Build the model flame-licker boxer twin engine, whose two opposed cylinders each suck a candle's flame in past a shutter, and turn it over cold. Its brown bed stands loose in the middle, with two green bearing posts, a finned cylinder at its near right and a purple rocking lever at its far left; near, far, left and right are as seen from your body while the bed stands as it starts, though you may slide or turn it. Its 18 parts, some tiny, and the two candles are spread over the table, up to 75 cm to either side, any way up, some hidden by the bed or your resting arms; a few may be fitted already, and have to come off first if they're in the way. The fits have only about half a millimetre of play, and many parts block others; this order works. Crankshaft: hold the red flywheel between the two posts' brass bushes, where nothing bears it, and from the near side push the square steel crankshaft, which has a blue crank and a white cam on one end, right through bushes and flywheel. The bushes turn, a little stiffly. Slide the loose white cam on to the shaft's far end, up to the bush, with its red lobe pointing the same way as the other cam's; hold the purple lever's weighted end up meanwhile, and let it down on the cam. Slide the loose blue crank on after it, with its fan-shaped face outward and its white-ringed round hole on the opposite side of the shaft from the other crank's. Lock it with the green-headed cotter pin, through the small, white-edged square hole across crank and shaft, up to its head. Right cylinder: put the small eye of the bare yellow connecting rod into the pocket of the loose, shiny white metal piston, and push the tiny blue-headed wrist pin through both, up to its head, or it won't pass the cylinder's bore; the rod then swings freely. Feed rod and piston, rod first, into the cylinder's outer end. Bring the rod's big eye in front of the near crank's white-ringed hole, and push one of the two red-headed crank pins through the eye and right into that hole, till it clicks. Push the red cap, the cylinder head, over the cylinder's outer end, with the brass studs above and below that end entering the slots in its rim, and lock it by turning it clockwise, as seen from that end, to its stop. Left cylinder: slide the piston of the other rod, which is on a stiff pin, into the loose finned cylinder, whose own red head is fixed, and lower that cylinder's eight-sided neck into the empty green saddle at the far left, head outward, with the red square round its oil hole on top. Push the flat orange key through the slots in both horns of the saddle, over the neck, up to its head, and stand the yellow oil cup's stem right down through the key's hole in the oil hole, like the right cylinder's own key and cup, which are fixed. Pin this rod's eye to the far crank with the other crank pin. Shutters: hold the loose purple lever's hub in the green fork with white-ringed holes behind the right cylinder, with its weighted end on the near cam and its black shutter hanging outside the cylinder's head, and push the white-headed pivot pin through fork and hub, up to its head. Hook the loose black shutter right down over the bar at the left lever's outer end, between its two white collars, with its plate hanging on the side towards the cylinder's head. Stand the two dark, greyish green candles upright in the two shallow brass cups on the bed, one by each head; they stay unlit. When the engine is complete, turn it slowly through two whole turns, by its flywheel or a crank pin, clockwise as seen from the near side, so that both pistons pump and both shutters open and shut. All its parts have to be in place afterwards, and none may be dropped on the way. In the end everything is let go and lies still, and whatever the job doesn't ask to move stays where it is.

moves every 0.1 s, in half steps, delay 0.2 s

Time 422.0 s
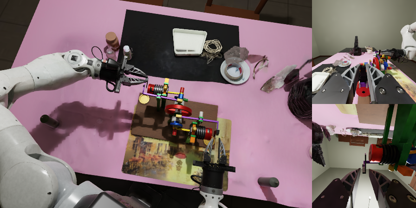C571 R555694280518494598402507518020e589646181 L491682335598510481481501402013e390628297

L497506499
L497508499
L498508501
L497508499
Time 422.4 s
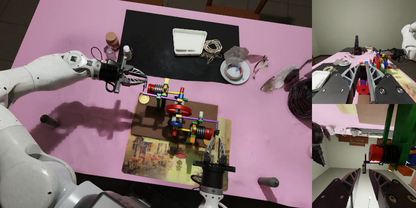C571 R555694280518494598402507518020e589646181 L491684336598510482482501402013e390628297

L499508498
L500508500
L500508500
L497508499
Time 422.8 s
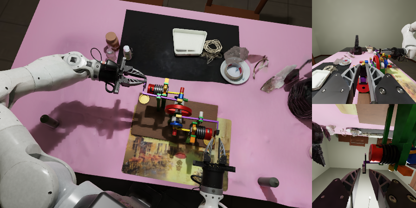C571 R555694280518494598402507518020e589646181 L491685336598510482482501402013e390628298

L499506498
hold
hold
hold
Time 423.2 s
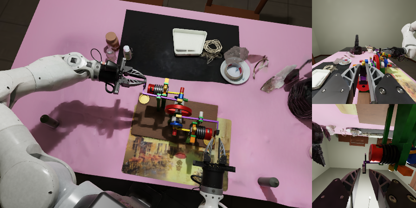C571 R555694280518494598402507518020e589646181 L490686336598510482481501402013e391628298

L500504500
L500506500
L500508500
L500506500
L500506500
L498506501
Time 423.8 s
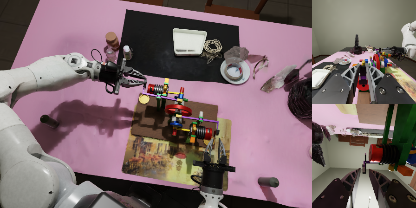C571 R555694280518494598402507518020e589646181 L490687336598510481481501402013e391629298

L498508501
L498506501
L500506500
L500508500
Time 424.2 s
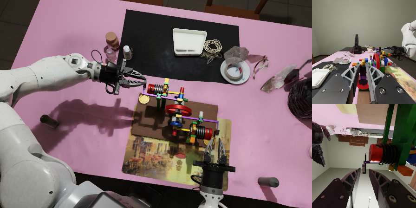C571 R555694280518494598402507518020e589646181 L490688336598510481481500402013e392629299

L498508501
L500506500
hold
hold
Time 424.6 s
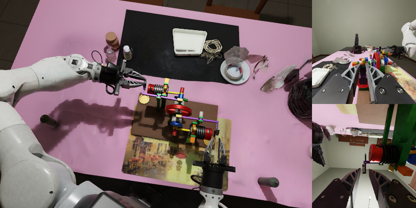C571 R555694280518494598402507518020e589646181 L490689336598510481481501402013e392629299

hold
hold
L500502500498500501514
L500502500498500501506
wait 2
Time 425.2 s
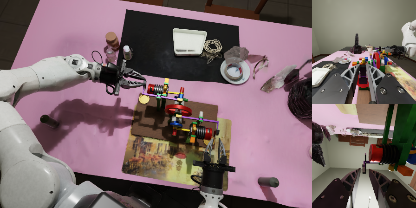C571 R555694280518494598402507518020e589646181 L490690336598510481481500402018e393629299

hold
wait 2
L496498500
L492498502
L490498503
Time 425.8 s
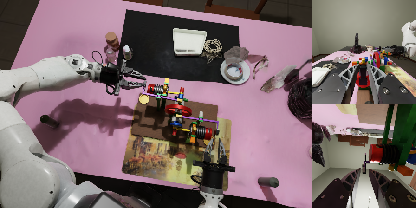C571 R555694280518494598402507518020e589646181 L490690336598510481481500402019e393629299

L488498504
L490496503
L491496505
L491498505
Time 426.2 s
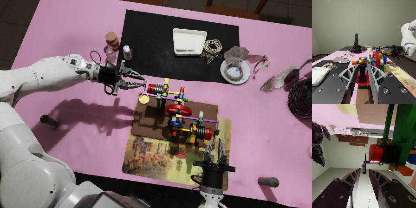C571 R555694280518494598402507518020e589646181 L488690336598510481481499402019e392629299

L491498505
L492498502
L492498502
L492498502
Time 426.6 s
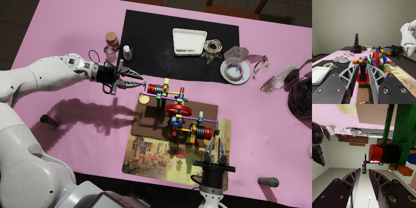C571 R555694280518494598402507518020e589646181 L487690336598510481481499402019e391629298

L493496504
L491496505
L491496505
L491498505
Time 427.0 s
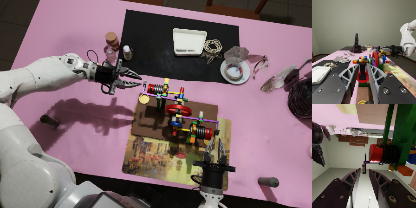C571 R555694280518494598402507518020e589646181 L485689336598511481481499402019e391629298

L495498503
L496498502
hold
hold
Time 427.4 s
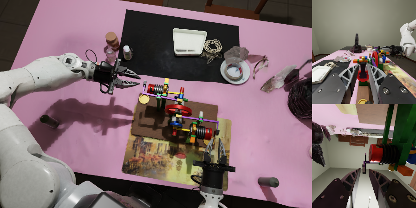C571 R555694280518494598402507518020e589646181 L484689337598511481481499402019e390629298

hold
L498504492499502503500e496498497
L494520467492506511500e495494496
L486540435483514520500e492490493
L475554405474520527500e491486491
L463560382468524533500e488484490
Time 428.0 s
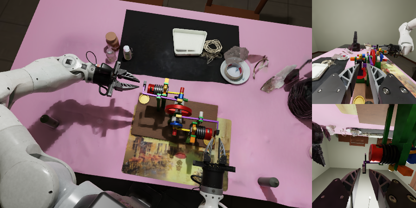C571 R555694280518494598402507518020e589646181 L482694330596517476477492403019e389628297

L453560362465526536500e486484487
L444552355463528537500e484486483
L440540351462528536500e484488483
L441528357464524535500e484488483
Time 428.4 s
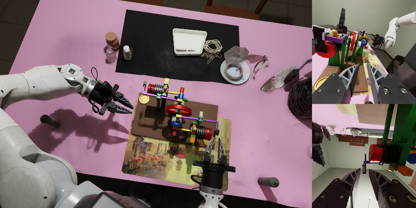C571 R555694280518494598402507518020e589646181 L474705307584531456467465412019e387625295

L445516369467522531500e484490483
L453504389472518524500e488494486
L465500417479514516500e490496489
L480498449489510508500e495500494
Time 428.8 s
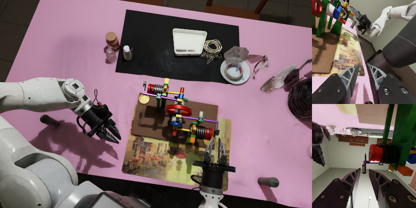C571 R555694280518494598402507518020e589646181 L460711276565535433466434433019e384623292

L494498480496504505500e498500496
L500498496
hold
hold
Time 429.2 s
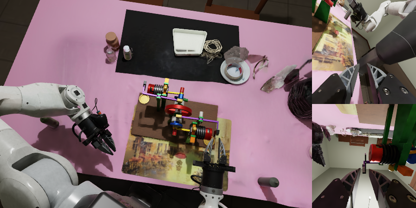C571 R555694280518494598402507518020e589646181 L458711270561534428467429438019e383623291

hold
L510498506503498501500e505494504
L530496532512496505500e518474518
L553492562523492513500e540446533
L571486583533490519500e556422538
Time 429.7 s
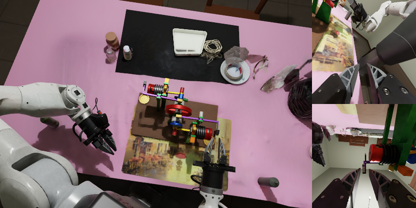C571 R555694280518494598402507518020e589646181 L460711273562537431470430435019e386619292

L572484589537490523500e570408534
L563482586539490527500e573404523
L549484576538490525500e571408510
L533484559531492520500e558426499
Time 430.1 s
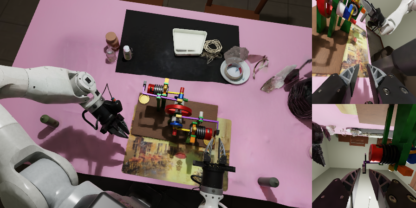C571 R555694280518494598402507518020e589646181 L474709291559563449487445417019e397605298

L514490536519494515500e537452497
L505496513510498506500e514480497
hold
hold
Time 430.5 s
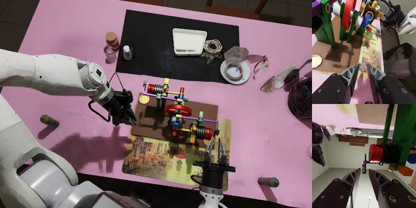C571 R555694280518494598402507518020e589646181 L479707300554575462496458410019e405594299

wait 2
L484514499499500507500e508498503
L437552497504498529500e526490507
L371594495510496558500e549482512
L307606490514498578500e572478516
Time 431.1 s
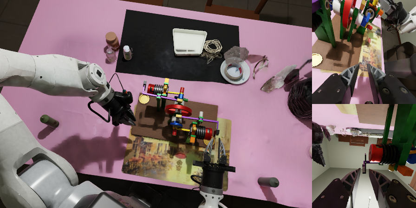C571 R555694280518494598402507518020e589646181 L476709300550578464499459409019e407593299

L254588496521504591500e586480518
L225546505523514596500e596484515
L231496517524520593500e597490512
L268458527523524583500e588496508
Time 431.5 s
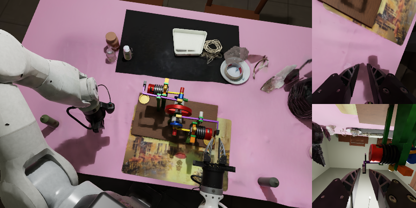C571 R555694280518494598402507518020e589646181 L434728301499597477517478404019e421589301

L325442529517522563500e571502506
L397454518509514538500e544502502
L458480506502506517500e519502501
L491496500
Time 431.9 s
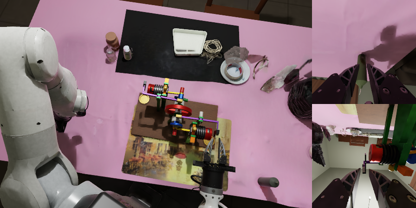C571 R555694280518494598402507518020e589646181 L393720307448585496508500400019e436588303

hold
hold
hold
L500500500500500500528
L500500500500500500528
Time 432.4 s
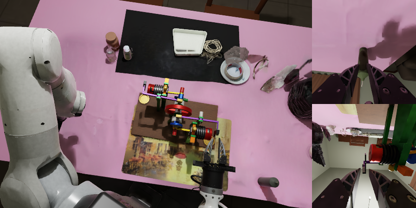C571 R555694280518494598402507518020e589646181 L389719307444583497507501400019e438588303

L500500500500500500517
hold
hold
hold
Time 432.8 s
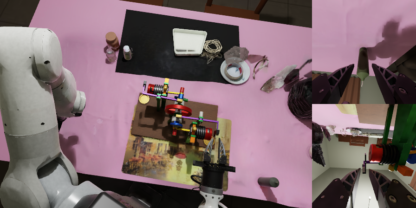C571 R555694280518494598402507518020e589646181 L389719307444583497507501400046e438588303

hold
L493510499
L488520499
L486526498
L486526498
L484526499497500499500
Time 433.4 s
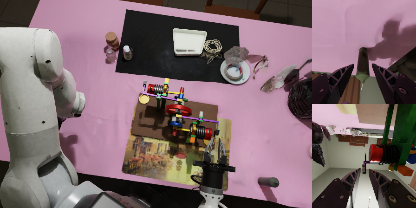C571 R555694280518494598402507518020e589646181 L387721307444583497506501400047e437591305

L486526498
L490516498
L492514497
L489516501
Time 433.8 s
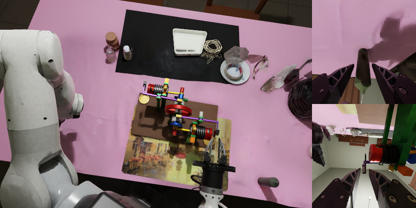C571 R555694280518494598402507518020e589646181 L385726307444583496506499400047e436595307

L488518499
L491516500
L493514499
L496510500
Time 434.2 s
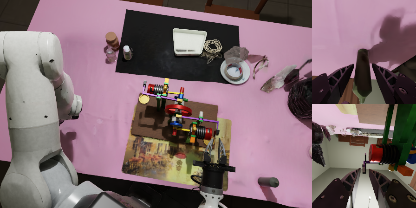C571 R555694280518494598402507518020e589646181 L383729307444583496506500400047e434598308

L497506499
L500504500
hold
L501502502500498500460
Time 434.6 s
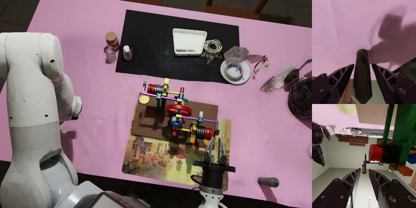C571 R555694280518494598402507518020e589646181 L382730307444583496506499400047e434599309

L499502503500498500460
L500502500500500500464
L499502498500500500464
L499502498500500500464
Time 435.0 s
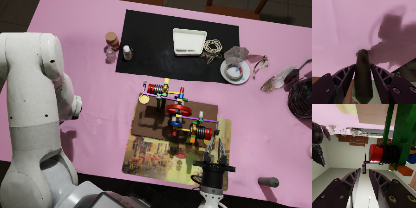C571 R555694280518494598402507518020e589646181 L382730307444583496507499400037e434600309

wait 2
L499494498
L499486498
L499476498
L500470500
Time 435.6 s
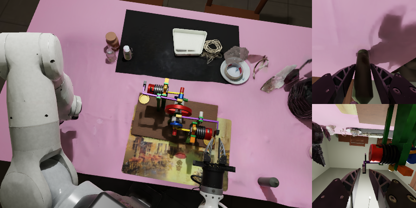C571 R555694280518494598402507518020e589646181 L382729307444583496507499400037e434598309

L500470500
L501482502
L500492500
hold
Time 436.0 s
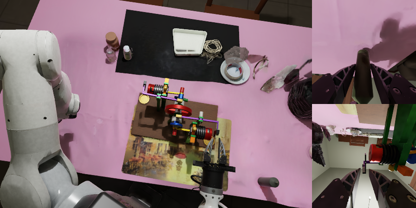C571 R555694280518494598402507518020e589646181 L382724307444583496506500400037e435594307

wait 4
L502494512501506502490e505496497
L506476546504526503490e518484491
L515456585507548505490e533468481
L527440608509562509490e541460474
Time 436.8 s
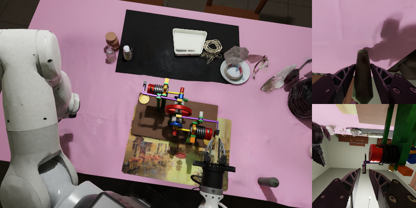C571 R555694280518494598402507518020e589646181 L383722311443582501498500400037e437592305

L536434608508562511490e543460471
L538442589507552510490e537464472
L527460556505534506490e524476481
L511482521503514501490e511490490
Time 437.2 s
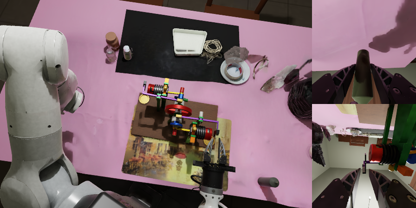C571 R555694280518494598402507518020e589646181 L389710331444578530456503410037e444586301

L502496504
hold
hold
hold
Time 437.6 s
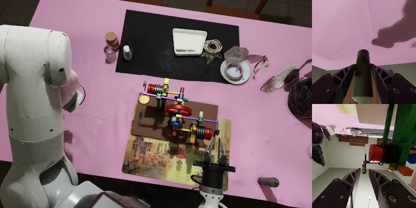C571 R555694280518494598402507518020e589646181 L391708334446577534451504413037e446584299

L505498509501504502490e503502501
L517498527502516504490e510506502
L539500552503534505490e518510504
L561500574505550506490e523516506
L589506584505564506490e531520507
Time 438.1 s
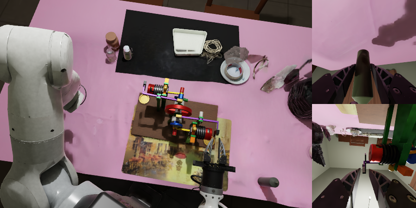C571 R555694280518494598402507518020e589646181 L393708337448576539444504417037e448584299

L620512582505574506490e536524508
L648520571504582503490e539528506
L673530549500586500490e541530505
L687536521498588496490e543530505
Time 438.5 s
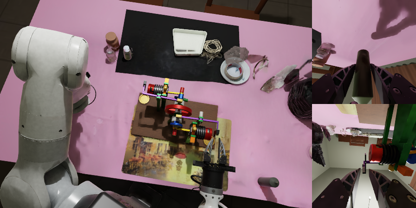C571 R555694280518494598402507518020e589646181 L414709354470572563411503454037e454588301

L695540488495588494490e542532503
L686542459493584490490e539532502
L670540436492578489490e535532502
L643536423490570489490e530530500
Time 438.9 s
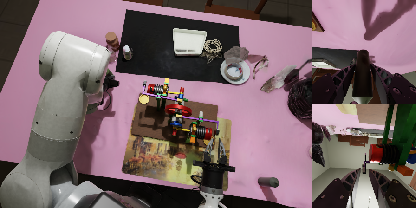C571 R555694280518494598402507518020e589646181 L457717354522574564403508524037e463595301

L615530422490558489490e524524499
L582520437492542493490e518518500
L547512460495524496490e511510499
L520504487498508496490e504504500
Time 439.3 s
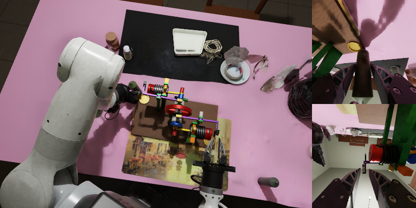C571 R555694280518494598402507518020e589646181 L480722341548575545421516559037e467599301

L505502497
L504500500
hold
hold
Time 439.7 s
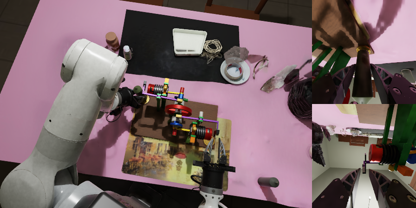C571 R555694280518494598402507518020e589646181 L484723337552575540425518564037e470600300

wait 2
L505502502502500508490
L507504501504500516490
L508500498501502511490
L505500497501502511490
L504502500502500512490
L508500498503500510490
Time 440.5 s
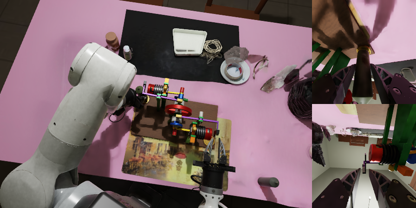C571 R555694280518494598402507518020e589646181 L485724337546578541424511564037e474599297

L506500499503500510490
L504502500502500512490
L506502499502500512490
L504502500502500508490
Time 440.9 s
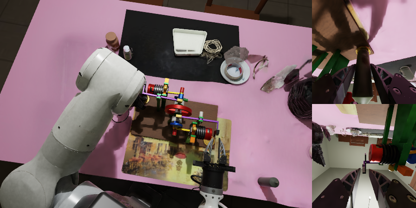C571 R555694280518494598402507518020e589646181 L486725337540581542423504564037e478598294

L504504500
L501504502e486498512
L501506502e482498514
L502504504
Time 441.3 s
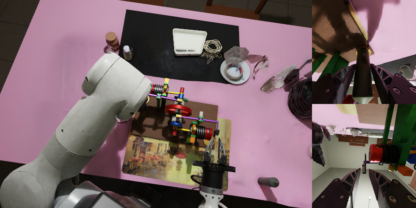C571 R555694280518494598402507518020e589646181 L487725336536583543424500564037e481598291

L501504502
L498506501
L499506503
L499504503
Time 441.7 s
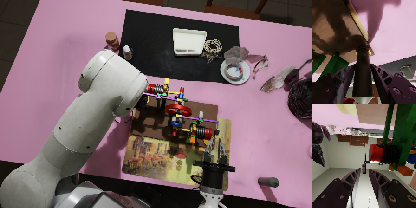C571 R555694280518494598402507518020e589646181 L487726336536583543423500564037e479598293

hold
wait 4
L500500500500500500514
L500500500500500500510
L500500500500500500508
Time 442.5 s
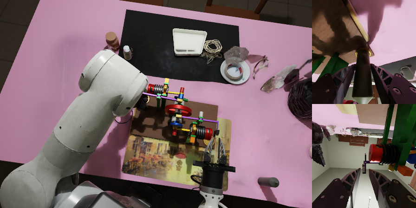C571 R555694280518494598402507518020e589646181 L487727337536583543423500564037e479599293

hold
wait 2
L497492495
L494484492
L491478487
